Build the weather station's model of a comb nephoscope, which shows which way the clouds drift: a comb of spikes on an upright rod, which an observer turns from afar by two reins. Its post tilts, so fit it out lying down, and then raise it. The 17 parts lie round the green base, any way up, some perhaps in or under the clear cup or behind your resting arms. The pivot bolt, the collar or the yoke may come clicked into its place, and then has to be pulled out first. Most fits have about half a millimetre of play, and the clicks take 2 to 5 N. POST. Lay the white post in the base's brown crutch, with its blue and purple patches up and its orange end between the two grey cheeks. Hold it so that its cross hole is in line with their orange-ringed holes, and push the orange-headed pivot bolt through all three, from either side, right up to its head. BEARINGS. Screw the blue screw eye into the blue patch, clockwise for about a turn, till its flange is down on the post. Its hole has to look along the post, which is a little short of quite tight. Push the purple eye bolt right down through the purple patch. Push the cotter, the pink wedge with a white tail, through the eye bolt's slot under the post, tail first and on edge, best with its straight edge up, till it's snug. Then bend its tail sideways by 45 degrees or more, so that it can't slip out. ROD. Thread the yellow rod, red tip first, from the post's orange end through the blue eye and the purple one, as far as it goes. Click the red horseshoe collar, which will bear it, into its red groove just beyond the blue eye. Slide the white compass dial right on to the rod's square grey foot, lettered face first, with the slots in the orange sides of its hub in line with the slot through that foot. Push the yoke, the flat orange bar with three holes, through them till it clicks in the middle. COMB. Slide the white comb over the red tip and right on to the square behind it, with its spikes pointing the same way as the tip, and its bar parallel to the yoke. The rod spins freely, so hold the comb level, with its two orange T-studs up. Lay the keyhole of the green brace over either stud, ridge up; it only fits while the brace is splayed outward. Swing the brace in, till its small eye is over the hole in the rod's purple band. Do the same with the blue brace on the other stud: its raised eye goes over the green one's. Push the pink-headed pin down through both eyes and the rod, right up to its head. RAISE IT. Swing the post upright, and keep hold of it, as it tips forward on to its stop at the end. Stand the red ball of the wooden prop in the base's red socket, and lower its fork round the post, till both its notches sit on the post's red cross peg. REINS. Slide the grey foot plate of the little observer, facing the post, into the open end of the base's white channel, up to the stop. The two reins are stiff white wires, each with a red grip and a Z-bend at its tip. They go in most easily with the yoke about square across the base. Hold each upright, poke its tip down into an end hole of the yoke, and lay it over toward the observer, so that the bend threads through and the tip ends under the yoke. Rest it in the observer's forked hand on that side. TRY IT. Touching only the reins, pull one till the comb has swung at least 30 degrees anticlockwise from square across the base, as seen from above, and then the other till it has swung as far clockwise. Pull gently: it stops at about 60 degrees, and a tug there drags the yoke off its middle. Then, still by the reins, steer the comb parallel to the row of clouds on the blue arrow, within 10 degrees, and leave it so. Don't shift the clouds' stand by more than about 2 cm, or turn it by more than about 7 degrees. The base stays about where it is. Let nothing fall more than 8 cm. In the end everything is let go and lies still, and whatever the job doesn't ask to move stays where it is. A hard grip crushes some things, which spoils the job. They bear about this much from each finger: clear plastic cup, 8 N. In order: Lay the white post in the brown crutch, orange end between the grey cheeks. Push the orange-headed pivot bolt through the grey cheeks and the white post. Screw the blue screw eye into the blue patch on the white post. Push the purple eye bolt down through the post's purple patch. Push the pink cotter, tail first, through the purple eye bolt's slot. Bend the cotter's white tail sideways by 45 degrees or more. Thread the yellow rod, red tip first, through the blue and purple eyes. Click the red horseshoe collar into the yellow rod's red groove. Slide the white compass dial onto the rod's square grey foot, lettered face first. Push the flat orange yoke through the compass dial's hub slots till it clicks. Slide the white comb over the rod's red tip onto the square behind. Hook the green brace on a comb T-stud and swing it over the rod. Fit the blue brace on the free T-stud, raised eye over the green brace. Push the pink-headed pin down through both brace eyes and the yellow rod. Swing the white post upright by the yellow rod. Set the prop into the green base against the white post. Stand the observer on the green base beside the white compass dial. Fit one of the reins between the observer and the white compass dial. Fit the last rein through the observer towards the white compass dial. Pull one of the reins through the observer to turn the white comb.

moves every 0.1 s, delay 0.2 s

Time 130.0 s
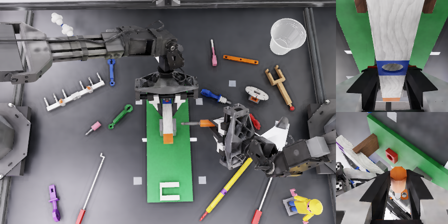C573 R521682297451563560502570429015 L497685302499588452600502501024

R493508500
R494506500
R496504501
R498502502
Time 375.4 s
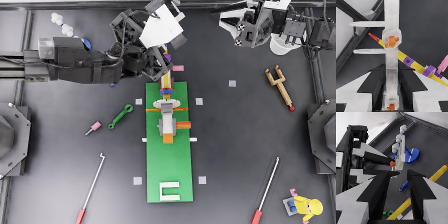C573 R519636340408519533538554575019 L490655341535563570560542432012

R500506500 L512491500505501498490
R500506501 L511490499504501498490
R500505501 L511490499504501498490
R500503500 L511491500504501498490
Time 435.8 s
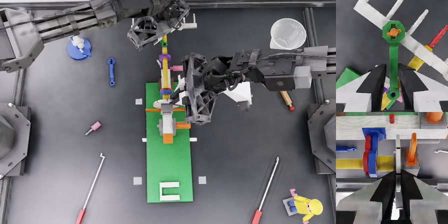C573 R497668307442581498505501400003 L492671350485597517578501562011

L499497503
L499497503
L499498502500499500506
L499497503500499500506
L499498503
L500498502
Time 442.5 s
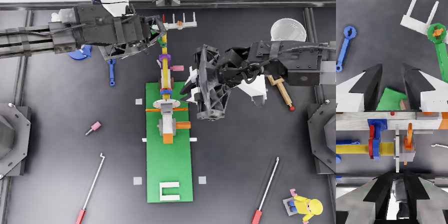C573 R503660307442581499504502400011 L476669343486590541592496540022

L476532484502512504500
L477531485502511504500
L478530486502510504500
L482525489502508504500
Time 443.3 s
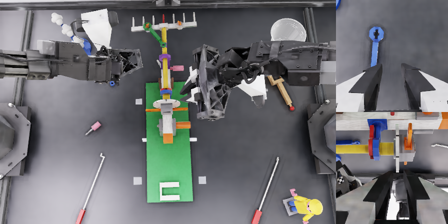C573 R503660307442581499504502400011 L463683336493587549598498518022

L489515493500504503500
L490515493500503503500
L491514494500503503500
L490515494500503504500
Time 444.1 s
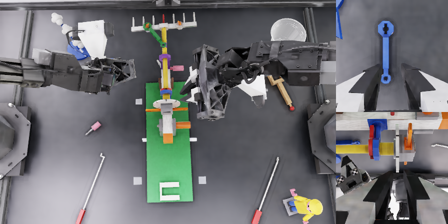C573 R503660307442581499504502400011 L459687333496586551599499510022

L494509496499501503500
L495509496499501503500
L496507497
L496507498
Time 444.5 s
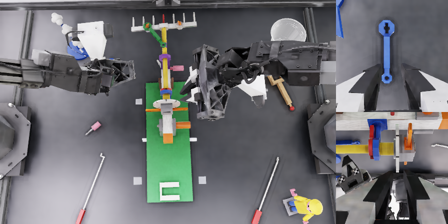C573 R503660307442581499504502400011 L458688333496586551599499510022

L497505499
L498504500
L499502500
hold
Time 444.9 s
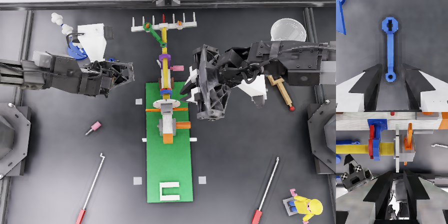C573 R503660307442581499504502400011 L457689332495586551600501509022

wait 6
L500509505
L499519509
L498522512
L497520514
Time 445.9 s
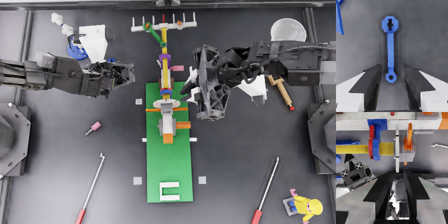C573 R503660307442581499504501400011 L458691332495586551600501508022

L497516513
L497513510
L497509508
L497506506
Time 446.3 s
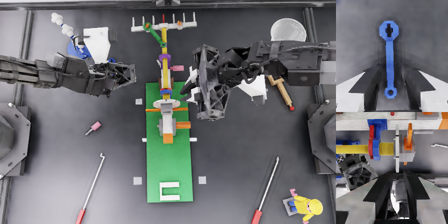C573 R503660307442581499504501400011 L457698336495586550600501508022

L498503505
L498501504
L497501504
L497501503
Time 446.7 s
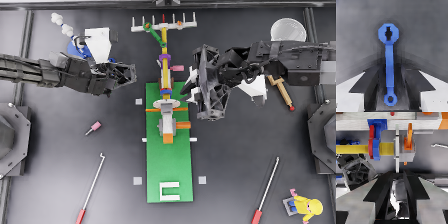C573 R503660307442581499504501400011 L457700337495586551600501507022

L498501504500498500478
L497501503500498500478
L498501502500498500490
L499499501500499500493
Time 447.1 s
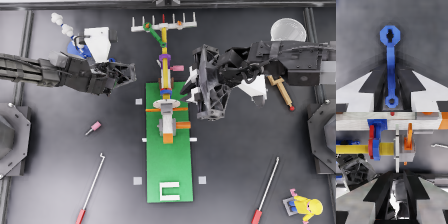C573 R503660307442581499504501400011 L457700337495586551600502508009

L499498501500499500493
L499499501500499500493
L500492500
L499485501
L500477501
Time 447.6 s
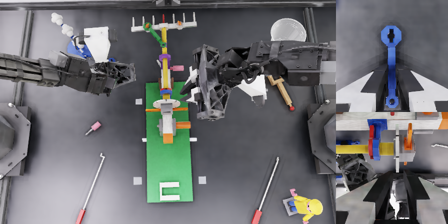C573 R503660307442581499504502400011 L457700337494586551600502509008

L503470501
L504470502
L505471502
L505479502
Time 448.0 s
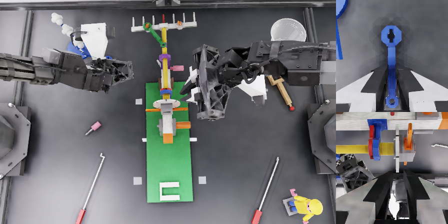C573 R503660307442581499504502400011 L455694337492586550600504509008

L505487502
L505491502
L505492502
L505491502
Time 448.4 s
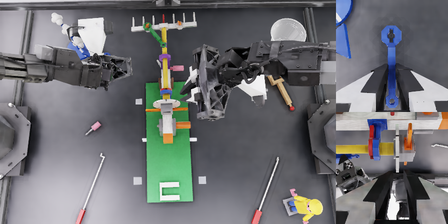C573 R503660307442581499504502400011 L455690337492586550599504510008

L504492502
L504493502
L503496501
hold
hold
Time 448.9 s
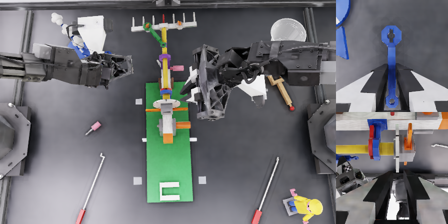C573 R503660307442581499504502400011 L456689337493586551600502510008

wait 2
L501499485500503500493
L501499474500505500493
L501500472500506500493
L499509475500505501493
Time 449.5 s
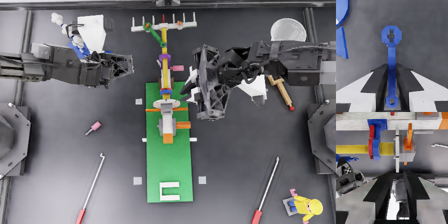C573 R503660307442581499504501400011 L457688336495586551600501509008

L497514482500504501493
L498516484500504501493
L497515486500503502493
L497516490
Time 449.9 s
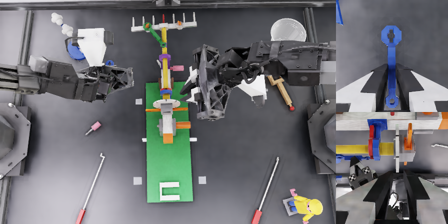C573 R503660307442581499504501400011 L458688329499586552600500503008

L496517493
L495517496
L495516496
L496516495
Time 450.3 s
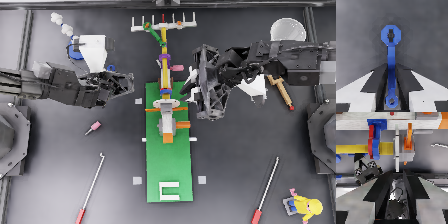C573 R503660307442581499504501400011 L458691327500585552600499502008

L495516496
L495513496
L496510495
L495508495
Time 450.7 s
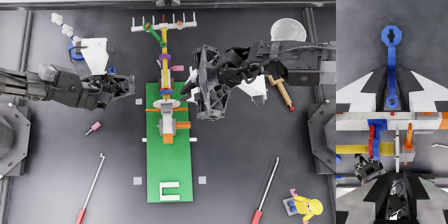C573 R503660307442581499504501400011 L458694327500585552600499502008

L495508496
L495508496
L495508495
L496506496
L498503498
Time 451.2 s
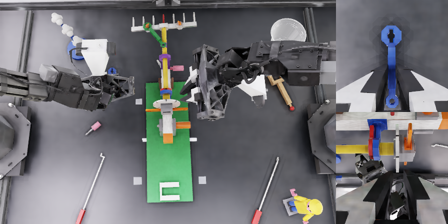C573 R503660307442581499504501400011 L458695327499586552600500502008

L499502499
hold
hold
hold
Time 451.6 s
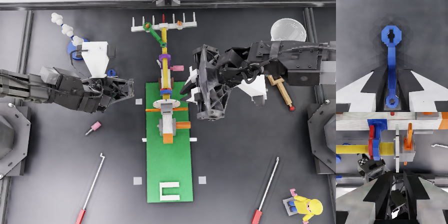C573 R503660307442581499504501400011 L457696326498586552600501501008

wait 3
L500500500500500500514
hold
L500500500500500500496
L500500500500500500490
hold
hold
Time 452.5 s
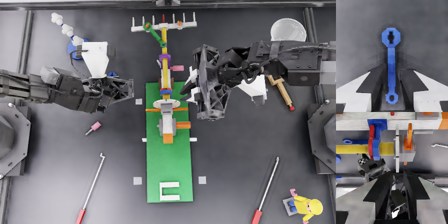C573 R503660307442581499504501400011 L457696326498586552600501501010

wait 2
L500500500500500500510
L500500500500500500510
L500500500500500500506
L500500500
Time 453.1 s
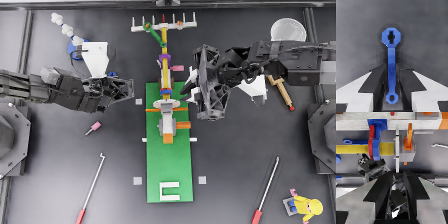C573 R503660307442581499504501400011 L457697326498586552600501501013

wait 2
L500494497
L500489494
L501483491
L502479490
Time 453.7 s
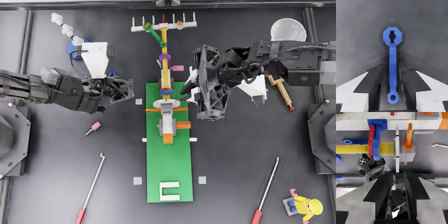C573 R503660307442581499504501400011 L457696326497586551600502502016

L502476488
L503473487
L504479491
L506487496
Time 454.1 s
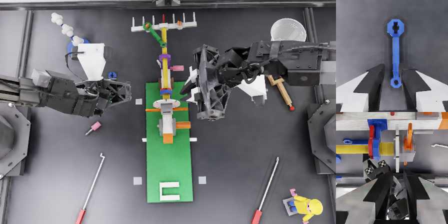C573 R503660307442581499504501400011 L456691322496586552600503502016

L506492499
L505494501
L505494501
L505494500
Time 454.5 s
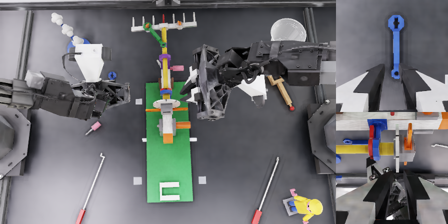C573 R503660307442581499504501400011 L456688320496586551600503502016

L504495500
L503497500
L502498500
hold
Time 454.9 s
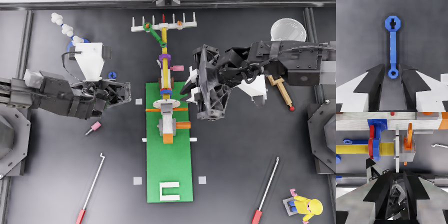C573 R503660307442581499504501400011 L457687320498586552600502501016

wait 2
L499500502493500500505
L499500504486500500505
L498502508481498499500
L499502510479496499500
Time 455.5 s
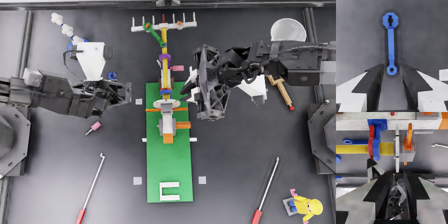C573 R503660307442581499504501400011 L457687320498588547600503499019

L500502509478496498500
L501502507478497498500
L501503507478497499500
L500505507478497499500
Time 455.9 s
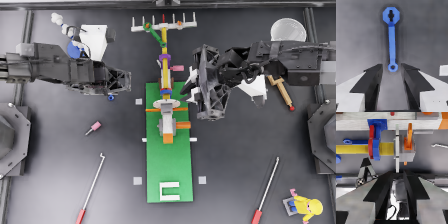C573 R503660307442581499504501400011 L457686322498597524600502498021

L500505505486496499500
L500504503493496500500
L500504500498498501500
L500504501
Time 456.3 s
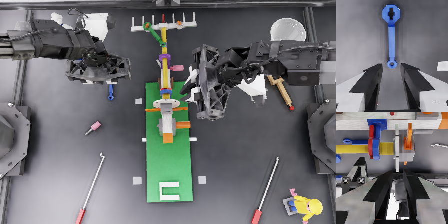C573 R503660307442581499504501400011 L457686324499600503600501499021

L501503501
L500504501
L500502501
hold
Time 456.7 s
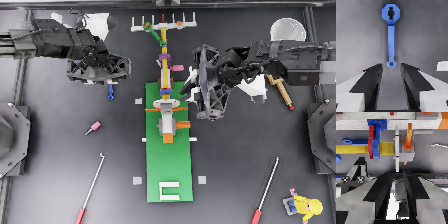C573 R503660307442581499504501400011 L457687324499600502600501500021

hold
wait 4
L500511500
L501521501499499499500
L499526500
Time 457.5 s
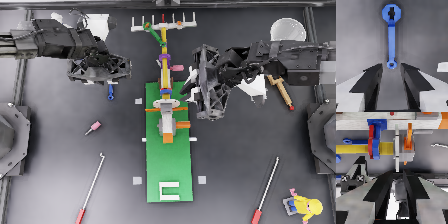C573 R503660307442581499504501400011 L457687324498600502600502500021

L497526499
L495522500
L495518499
L495513499
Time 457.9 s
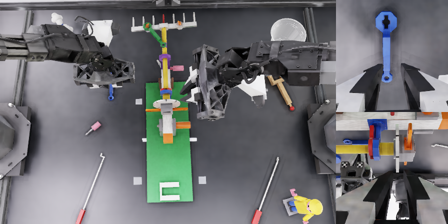C573 R503660307442581499504501400011 L459695324500600501600500501021

L494509499
L494506499
L494504498
L494504499
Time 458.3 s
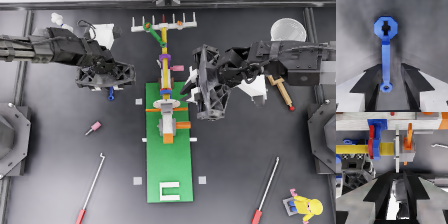C573 R503660307442581499504501400011 L459698324500600501600500502021

L494503499
L494503499500501501479
L496502499500501501479
L498500500500501501491
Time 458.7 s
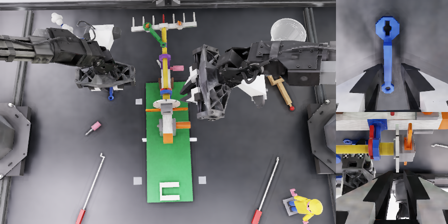C573 R503660307442581499504501400011 L458699324500600501600500501015

L498500500500501500493
L499500500500500500493
L499500500500500500493
L499493500
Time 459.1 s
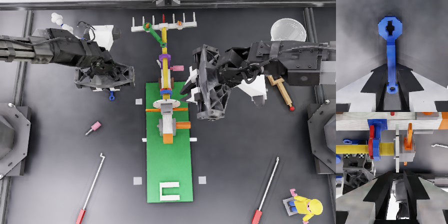C573 R503660307442581499504501400011 L458699324499600501600500500008

L499487500
L499479500
L502472501
L504472502
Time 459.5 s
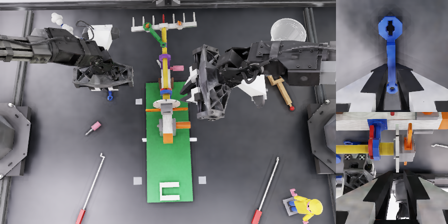C573 R503660307442581499504501400011 L456697324498600500600502501008

L506473503
L507481503
L507488503
L507492503
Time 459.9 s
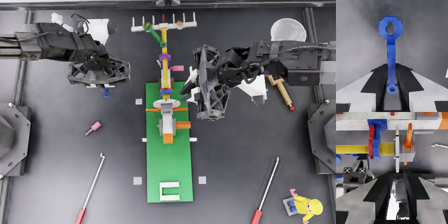C573 R503660307442581499504501400011 L455691323497600500600503500008

L507492503
L507493503
L507493503
L506494502
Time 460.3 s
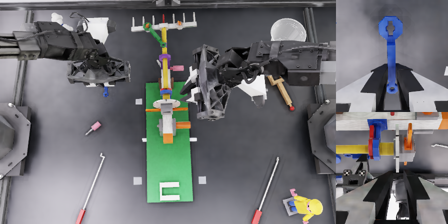C573 R503660307442581499504501400011 L456690323497600500600503500008

L504496501
L502498500
hold
hold
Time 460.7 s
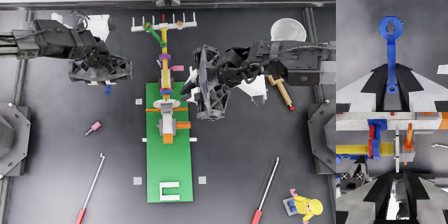C573 R503660307442581499504501400011 L457688324499600501600501500008

hold
L492504491500501501493
L486507484
L485508485
L489513487500502501493
L493517491
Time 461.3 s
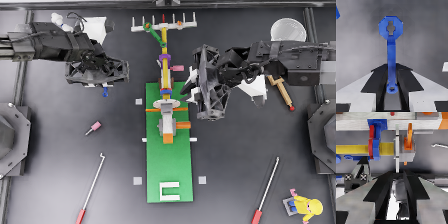C573 R503660307442581499504501400011 L455689322499600501600501500008

L494518493
L493517493
L493517494499501503493
L495516495499501503493
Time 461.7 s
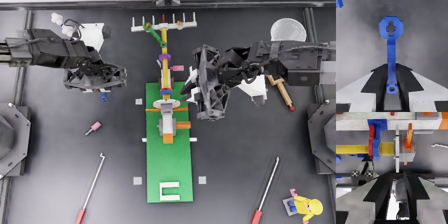C573 R503660307442581499504501400011 L454692321501600502600499499008

L495517495499500503493
L494515495499500503493
L495514495
L494515494499501503493
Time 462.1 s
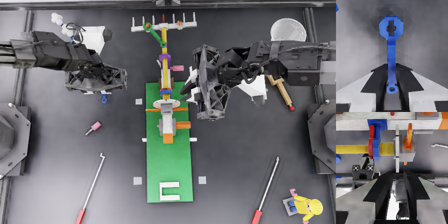C573 R503660307442581499504501400011 L454695320501600502600499499008

L494512494
L494510494499501503493
L494508495499501503493
L494508495
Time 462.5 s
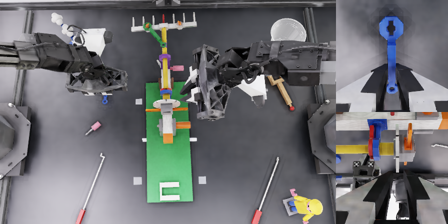C573 R503660307442581499504501400011 L454696320501600503600499499008

L494508495
L495508494
L496506496
L497504497
L498502499
